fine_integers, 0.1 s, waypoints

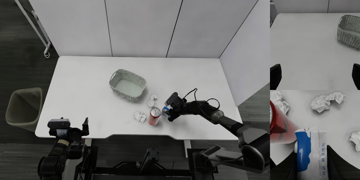R 231 -137 117, 29 40 -87, 80 -60 -1, 31. L 113 308 248, 85 2 -53, 3 -100 0, 100. Camera -119 46 931, 50 0 -87, 3 -100 1
23103,-13679,11713,-25291,-12544,-6661,3137,11267,30768,24828,-27384,-343,-15133,9980

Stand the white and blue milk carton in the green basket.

23253,-13551,11929,-25394,-12624,-6805,2026,11268,30766,24830,-27385,-343,-15134,9980
